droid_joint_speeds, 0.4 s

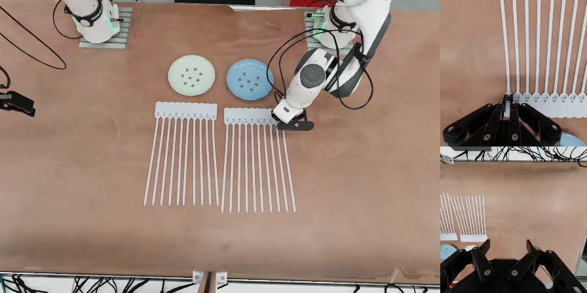R joints 5 8 0 -89 0 93 6, 579 -482 409, -9 0 -100, -3 -100 1, 89. L joints -20 20 -9 -138 5 155 -35, 419 282 26, -2 1 -100, 1 -100 -1, 12. Camera 860 20 1022, -31 1 -95, -2 100 1

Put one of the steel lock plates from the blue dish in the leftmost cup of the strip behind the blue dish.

[0.00, 0.00, 0.00, 0.00, 0.00, 0.00, 0.00, 0.00, 0.00, 0.04, 0.01, 0.00, 0.01, 0.04, 0.00, 0.87]
